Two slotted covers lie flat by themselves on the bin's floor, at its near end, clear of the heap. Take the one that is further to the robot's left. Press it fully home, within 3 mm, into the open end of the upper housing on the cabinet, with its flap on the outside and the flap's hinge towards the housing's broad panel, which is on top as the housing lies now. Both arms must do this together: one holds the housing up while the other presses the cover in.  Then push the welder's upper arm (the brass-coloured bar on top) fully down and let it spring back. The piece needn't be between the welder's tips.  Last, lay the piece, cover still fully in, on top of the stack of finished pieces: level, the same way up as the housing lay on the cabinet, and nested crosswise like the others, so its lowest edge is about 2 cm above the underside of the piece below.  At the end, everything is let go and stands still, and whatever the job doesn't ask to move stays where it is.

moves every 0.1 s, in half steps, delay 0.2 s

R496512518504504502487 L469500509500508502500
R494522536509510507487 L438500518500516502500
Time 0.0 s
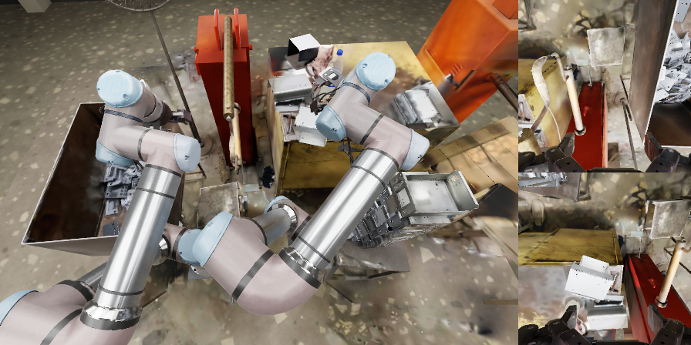C560 R564645396497586550400502491088 L431648385499587550400502495088

R489542567517518512487 L384500537500528504500
R485558595525524516490 L338498550499540506500
R483570613528530521495 L303498557499550508500
R480578625532532521500 L279500559501556508500
R477582630534534523500 L265510539501568510500
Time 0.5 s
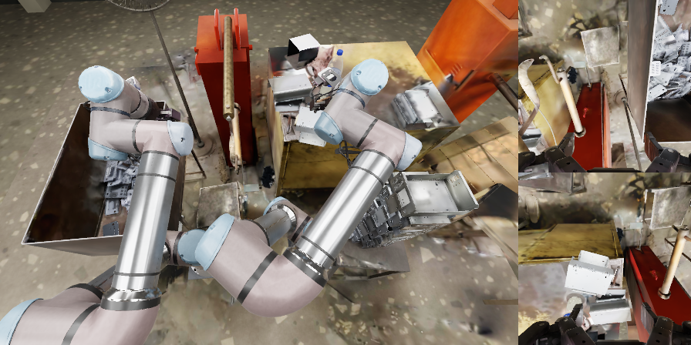C560 R563649403498583556400499498075 L420648389503587549400500506088

R477584632536536526500 L259520518501576510500
R477586626538538526500 L269534479501588512500
R476588620539540528500 L282546446501594514500
R477586606541542530500 L304556412501600514500
R481584595543544530500 L320564388501604514500
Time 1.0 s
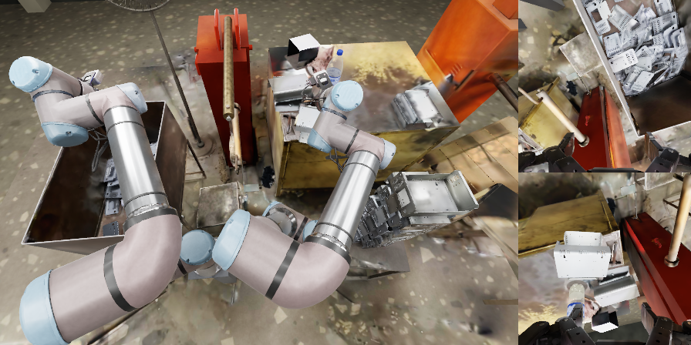C560 R560661422500572570402486514075 L386650393515588544409495541088

R483580575543544530500 L332570371501606514500
R486576559543544530500 L339574360498608516500
R488570539545544531500 L344576352498610516500
R489564525545544531500 L346578350498610516500
R493560511545544531500 L350582351498610516500
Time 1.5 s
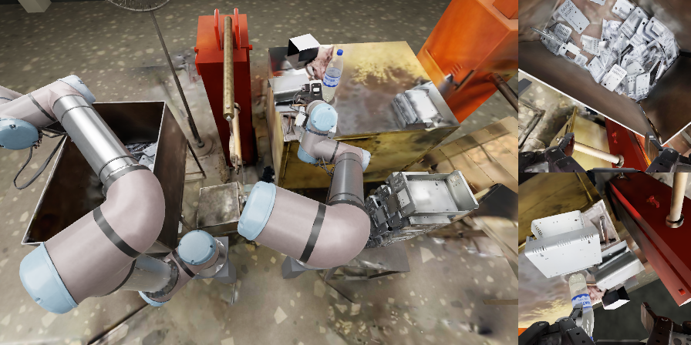C560 R558674436508555583411467531075 L360660378528591532442490580088

R494558501545544531500 L354588353499608514500
R496558496543544530500 L365610362499608514500
R497556494543544530500 L374632369497606514500
R497556492543544530500 L393664383497602514500
R497556492543546530500 L408688396497598514500
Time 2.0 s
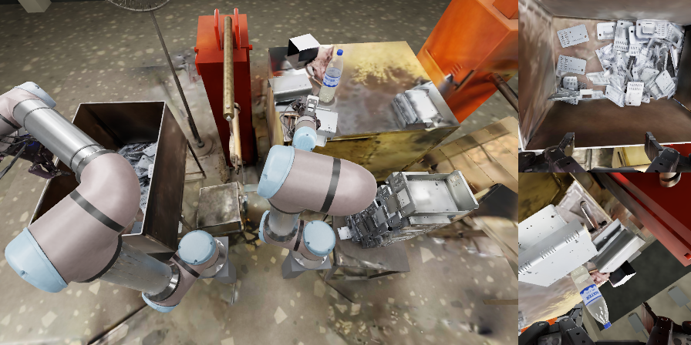C560 R557683439521537590426446540075 L338673356533593513495488599088

R497558490545546531500 L426710412497592514500
R499560490545546531500 L441724426497586514500
R501562492545544531500 L454732435499582512500
R503566494545544531500 L462738442499578512500
R506574497545544531500 L467740447499576512500
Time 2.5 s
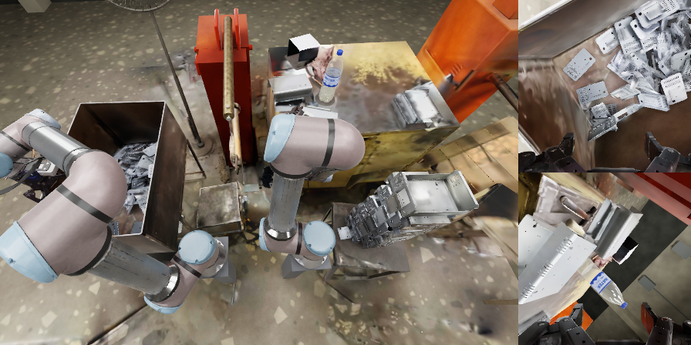C560 R557692438538521590445427541075 L324701342528596496544491589088

R508580501545544531500 L469742449497574512500
R512588503545544531500 L469742449497572512500
R516594506543544530500 L469742449497570512500
R521604510543544530500 L469740447497566510500
R517582508534534523500 L476682459497548508500
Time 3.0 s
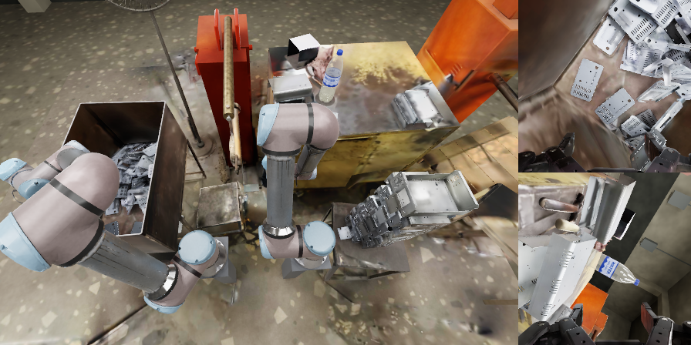C560 R558701438554510584465412533075 L319733334519597487573494568088

R512560505523524516500 L485624470498532504500
R506536503513514509500 L492570481500518502500
R502518500508506505500 L497536490500508500500
R502510500 L499518494
R500504500 L500510496
